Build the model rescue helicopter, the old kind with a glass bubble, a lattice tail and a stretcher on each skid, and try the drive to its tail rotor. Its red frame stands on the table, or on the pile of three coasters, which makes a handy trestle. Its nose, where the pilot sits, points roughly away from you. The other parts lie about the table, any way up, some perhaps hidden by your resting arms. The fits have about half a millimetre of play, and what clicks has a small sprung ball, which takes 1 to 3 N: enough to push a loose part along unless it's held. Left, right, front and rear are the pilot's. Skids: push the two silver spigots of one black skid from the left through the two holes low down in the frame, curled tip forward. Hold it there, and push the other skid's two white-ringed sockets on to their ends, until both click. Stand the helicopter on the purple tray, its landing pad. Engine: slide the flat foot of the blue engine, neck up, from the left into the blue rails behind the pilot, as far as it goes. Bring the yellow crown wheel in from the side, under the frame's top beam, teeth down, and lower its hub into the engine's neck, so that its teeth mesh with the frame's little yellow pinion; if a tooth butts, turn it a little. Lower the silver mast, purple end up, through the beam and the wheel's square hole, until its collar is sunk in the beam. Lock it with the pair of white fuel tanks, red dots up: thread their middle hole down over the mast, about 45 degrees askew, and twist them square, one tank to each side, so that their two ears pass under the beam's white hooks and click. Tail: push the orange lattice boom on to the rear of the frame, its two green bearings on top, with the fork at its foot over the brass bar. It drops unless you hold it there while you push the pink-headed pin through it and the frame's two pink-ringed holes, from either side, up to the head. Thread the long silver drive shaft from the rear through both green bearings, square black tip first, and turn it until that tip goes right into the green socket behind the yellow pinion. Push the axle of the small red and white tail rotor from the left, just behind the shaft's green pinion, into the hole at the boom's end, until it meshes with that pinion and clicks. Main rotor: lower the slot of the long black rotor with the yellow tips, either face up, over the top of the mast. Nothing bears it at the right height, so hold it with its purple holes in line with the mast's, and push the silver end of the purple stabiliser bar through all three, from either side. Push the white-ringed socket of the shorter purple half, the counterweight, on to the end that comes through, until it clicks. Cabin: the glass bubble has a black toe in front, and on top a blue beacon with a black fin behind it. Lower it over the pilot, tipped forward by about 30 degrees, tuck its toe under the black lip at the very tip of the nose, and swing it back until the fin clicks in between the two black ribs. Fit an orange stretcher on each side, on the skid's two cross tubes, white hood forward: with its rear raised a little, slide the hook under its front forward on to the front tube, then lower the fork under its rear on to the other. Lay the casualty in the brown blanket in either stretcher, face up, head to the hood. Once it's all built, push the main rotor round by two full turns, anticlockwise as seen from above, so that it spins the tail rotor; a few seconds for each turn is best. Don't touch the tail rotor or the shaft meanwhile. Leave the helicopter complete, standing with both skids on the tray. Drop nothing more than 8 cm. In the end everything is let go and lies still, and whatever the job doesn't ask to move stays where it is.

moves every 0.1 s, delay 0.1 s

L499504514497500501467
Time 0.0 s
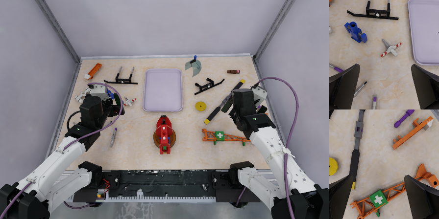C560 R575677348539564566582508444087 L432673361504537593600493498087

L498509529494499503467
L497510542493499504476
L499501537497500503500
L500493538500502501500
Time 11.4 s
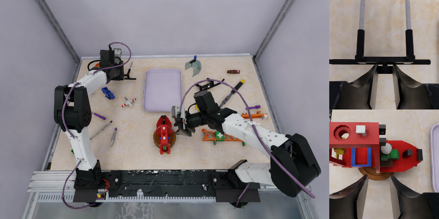C560 R502686330414551498497498600037 L429696418504568573600501494024

R497497497
R497496498
R498497498
R498497499
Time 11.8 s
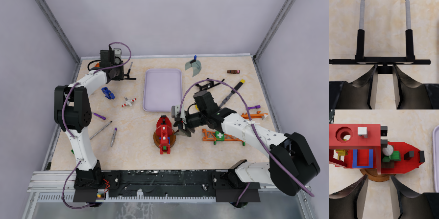C560 R502686330414550496496500600037 L429696418504568573600501494024

R499498501
R500498501
R500498502
R500498502
R500498502
R500498502
R500498502
R500498502
hold
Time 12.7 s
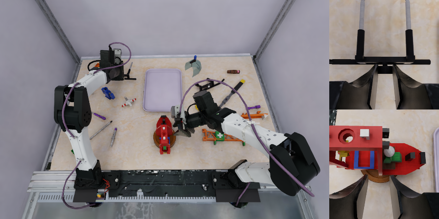C560 R501685329413550496495500600037 L429696418504568573600501494024

hold
hold
hold
R500503501
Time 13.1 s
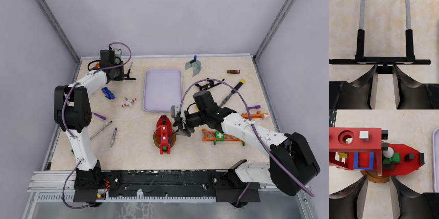C560 R501685330413550496495500600037 L429696418504568573600501494024

R499505501
R496508501
R494510501
R491512501
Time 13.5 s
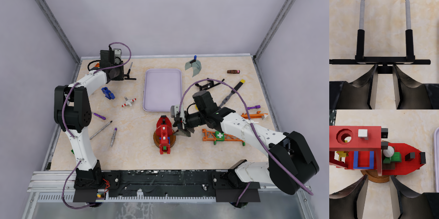C560 R501686330414550495495501600037 L429696418504568573600501494024

R490515500
R493514500
R495516500
R497517499500503499500
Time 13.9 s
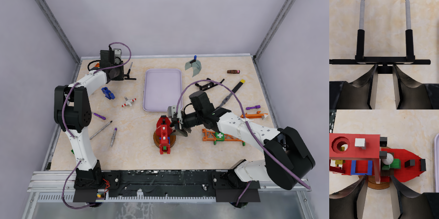C560 R498687330413548494493500600037 L429696418504568573600501494024

R497518498500503499500
R497520498499503498500
R497519499500503498500
R497518500500503498500
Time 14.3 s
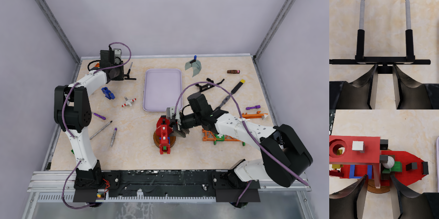C560 R496689330412548494493500600037 L429696418504568573600501494024

R499517499500503498500
R501514499500503498500
R502512499500503498500
R502511498500502498500
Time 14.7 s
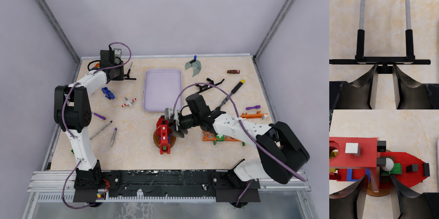C560 R495691330412548494494501600037 L429696418504568573600501494024

R502512498500502498500
R502511498500502498500
R502510498
R503507498
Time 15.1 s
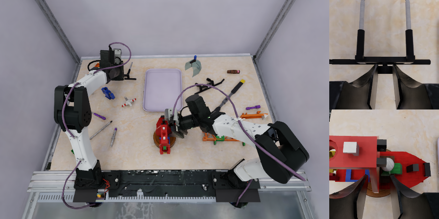C560 R495692330412548495495500600037 L429696418504568573600501494024

R502505498
R502502499
R501502499
R502502499
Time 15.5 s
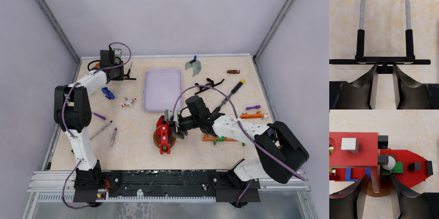C560 R495693330413548496495500600037 L429696418504568573600501494024

R502502499
R502502499
R501502499
R501502499
R502502499
R501502499
R501502499
R501502499500500499463
R501502499500500499463
R501501498499500499477
R502502498
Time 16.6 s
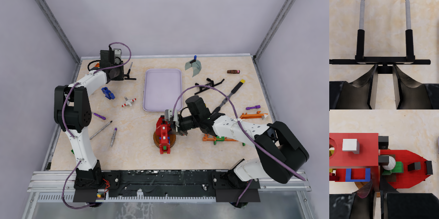C560 R495693330412548496496500600006 L429696418504568573600501494024

R502502499499500499495
R502502499499500499495
R502502499
R502502499
R502502499
R502502499
hold
R501496500 L505496486500502500490
R501491500 L510493472499503500490
R501486499 L513488463500504500490
R500474500 L515471469502511500490
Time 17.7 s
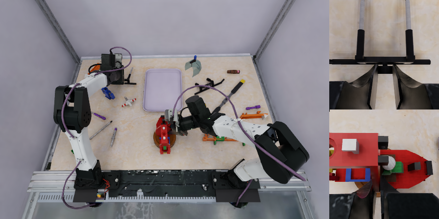C560 R495693330413549496496500600006 L429703412504573568600501493024

R499463501 L515460479504518501490
R501462504501501501495 L514463482502524502490
R503463506503502504495 L514475476499527503490
R503463509505502507495 L514484469496529503490
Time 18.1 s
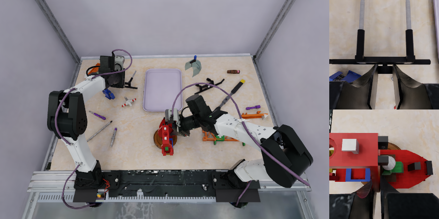C560 R498692328417555495497505600006 L432697405512574566598502480024

R503462512507502508495 L514485465496531502490
R506460517508503510495 L515484463497532501490
R509457519509504510495 L515482462498532499490
R516454524510506511495 L515481461499532498490
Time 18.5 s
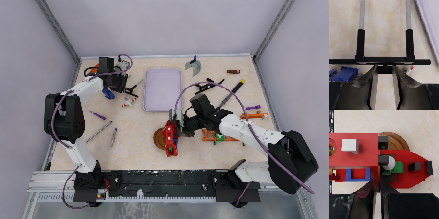C560 R505691327419559497504510599006 L437697394528579554588502452024

R520450528512507512495 L515482460500532496490
R517448539514505513495 L515484461501531495490
R511448548516503514495 L515485462501529494490
R502448550517499514495 L514486467502525494490
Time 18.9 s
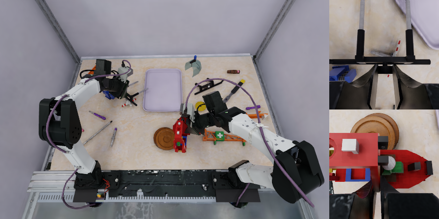C560 R516690331422562505517513598006 L439696385541580544574499433024

R479452550517490517495 L515485468502524493490
R459458547517483518495 L515485467503524492490
R448462542516479519495 L514485468503522491490
R442464535517478520495 L516485463504524489490
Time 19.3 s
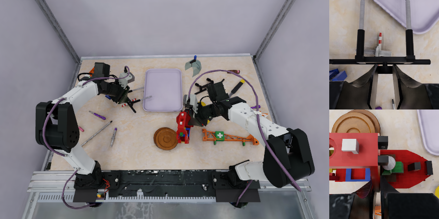C560 R518690341423564505518513597006 L442696377552578535560496420024

R450457528518482521495 L513485471503519490490
R446456526518483522495 L515485467504521489490
R455454525518487521495 L517485463505523486490
R460454524517489520495 L519486455506526484490
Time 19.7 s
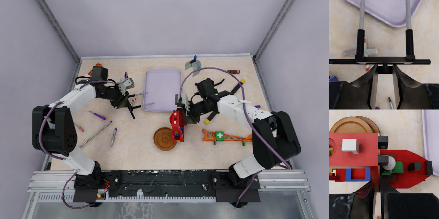C560 R511693343422563496506515599006 L444695370561574527545495411024

R467454523517491520495 L521485452507526481490
R472454522516492519495 L522483453509526479490
R472454522516492519495 L522483454509523478490
R472454522516492519495 L521483458508520479490
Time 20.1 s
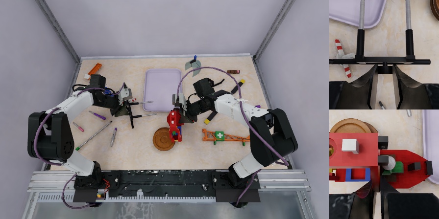C560 R508693344422562495504513599006 L447696358573566516525496403024

R473456521515493518495 L520483464507516481490
R476462516512494517495 L518483469505513485490
R481472509509495514495 L516483473503510488490
R487481503505496510495 L515484475501507490490
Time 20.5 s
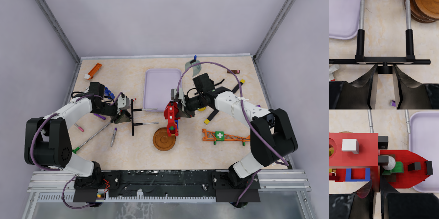C560 R504686349417555497500504600006 L450695350581558510512500401024

R492486501503497507495 L514485477500506491490
R496490500502498504495 L513486478499505492490
R498493500 L514487479499506492490
R500495501 L514487478498506492490
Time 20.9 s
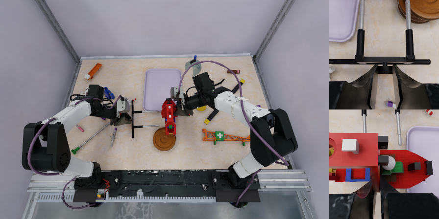C560 R501683349413550496496502600006 L451695347582556509510502400024

R501496502 L514488478498506492490
R501497501 L513488480498505492490
R501498501 L513488483498504492490
L512488485498504492490
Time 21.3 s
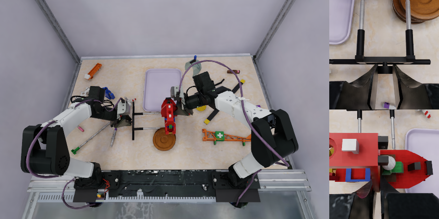C560 R501682349413549496496500600006 L452695344582556508508503400024

R501502500 L511487487497504492490
R501502500 L511487488498504492490
R501502500 L511487488498503492490
R501502500 L510488490498503493490
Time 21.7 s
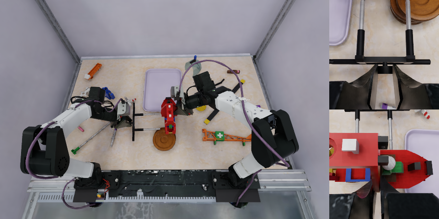C560 R501681349413549496496500600006 L453694343583555507507502400024

R501502500 L508491492498502494490
R501502500 L505495494498502496490
R501502500 L502498497
R501502500
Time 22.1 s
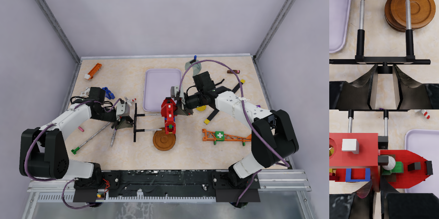C560 R501681349413549496496500600006 L455691341586551504505501400024

R501502500
R501502500 L499501502
R501502500 L499501502
R501502500 L499501502
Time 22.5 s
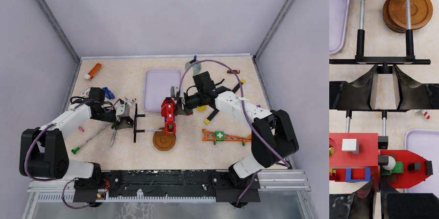C560 R501681349413549496496500600006 L455691340586550504504500400024

R501502500 L499501502
R501502500 L499501502
L499501502
L499501502
L499501502
L502501502500499501490
L505500501
L505500501
L507500502
L507500502
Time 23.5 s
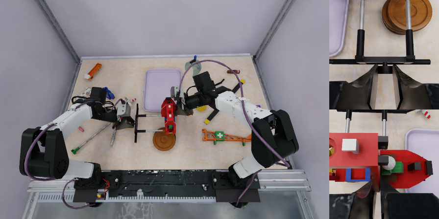C560 R501681349413549496496500600006 L457691340587550503503500400024

L505501502
L502501501500497502490
L499502501500497502490
L498502500500497502490
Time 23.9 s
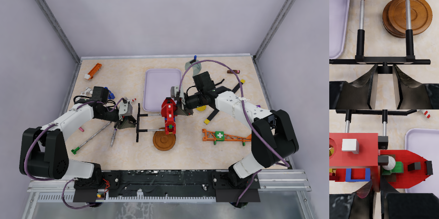C560 R501682349413549496496500600006 L458691341587549503503500400024

L498502500501498502490
L498502500501498502490
L498502500
L499501501
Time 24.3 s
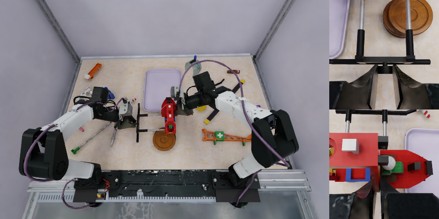C560 R501682349413549497496500600006 L458691340587550504504499400024

hold
hold
hold
hold
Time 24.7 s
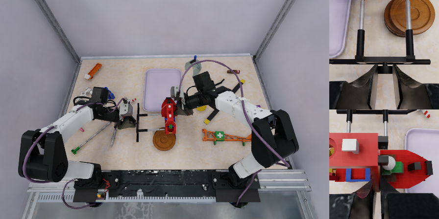C560 R501682349413549497496500600006 L458691341586551505505500400024

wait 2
L501500499
L502501499
L503501500
L504500501
L504499502
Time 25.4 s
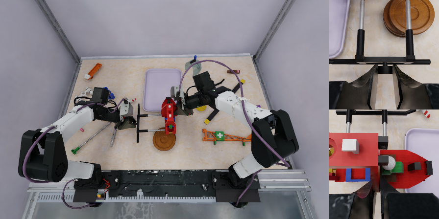C560 R501682349413549497496500600006 L459692340586551504505500400024

L504499502
L502500501
hold
hold
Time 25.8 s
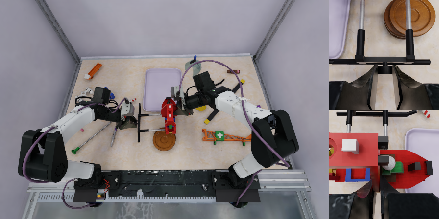C560 R501682349413549496496500600006 L460691341586551504505500400024

hold
hold
L502499501
L504499501
L506499501
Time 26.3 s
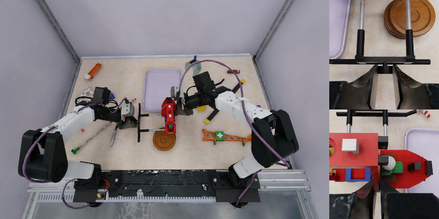C560 R501682349413549497496500600006 L460691341586551505505500400024

L508500501
L510500501
L512500501
L513500501
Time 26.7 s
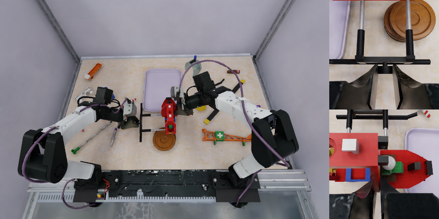C560 R501682349413549496496500600006 L462692341586551504505500400024

L513500501
L513499501
L512499501
L510499501
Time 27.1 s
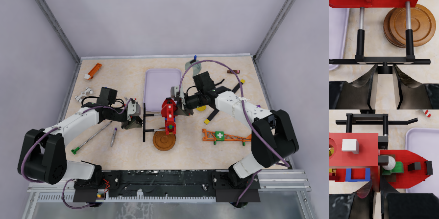C560 R501682349413549496496500600006 L466692341586551504505500400024

L509500501
L509500502
L509499502
L507500502
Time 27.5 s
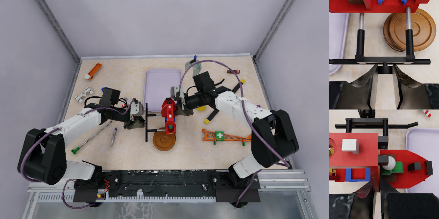C560 R501682349413549496496501600006 L469692341586551505505500400024

L504500502
L503500501
L503500502
L502500501
L502500501
L502499501
L502499501
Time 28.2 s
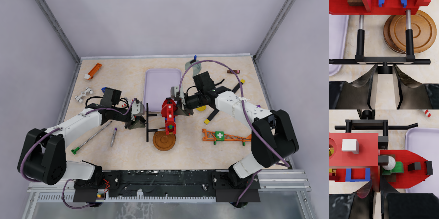C560 R501682349413550496496500600006 L470692341586551505506500400024

L502499501
L502499501
L502499501
hold
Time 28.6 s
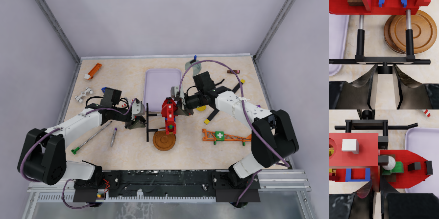C560 R502682349413550497496500600006 L470692341586551505506500400024

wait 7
L505499501
L508499501
L512499501
L514498501
R498499499 L515497501
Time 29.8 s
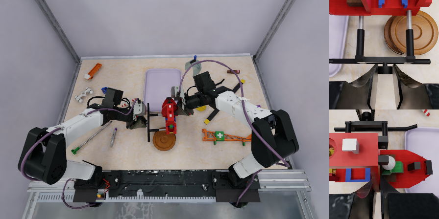C560 R502682350413550497497500600006 L472692341585552505506500400024

L513496500
L509497500
L508498500
R502501500 L506499500
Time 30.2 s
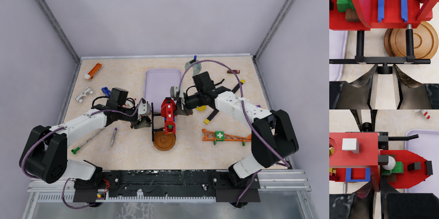C560 R501681349413549496496500600006 L476692341586551505506501400024

R502501500 L506499500
R502501500 L506499500
R502501500 L505499500
L504498501
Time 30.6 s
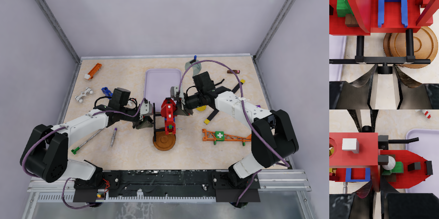C560 R501682349413549496496501600006 L478692341586551505506500400024

L503497502
R499499502 L502497502
R499499502 L501497502
R499499502 L501497502
R499499502 L501497502
R499499502 L501497502
R499499502 L501497502
R499499502 L501497502
R499499502 L501497502
R499499501 L501497501
L501497501
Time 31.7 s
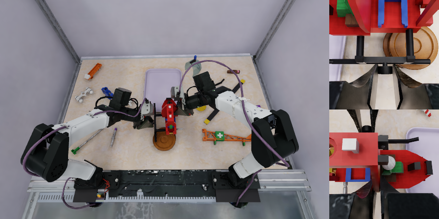C560 R502682349413549496496501600006 L479692341585552505506500400024

L501497501
L501498500
L501498500
L501498500
L501498500
L501498500
L501498500
L501498500
L501498500
R496503490 L497503490500500500490
R492507480 L494507481
R489511471 L490511471
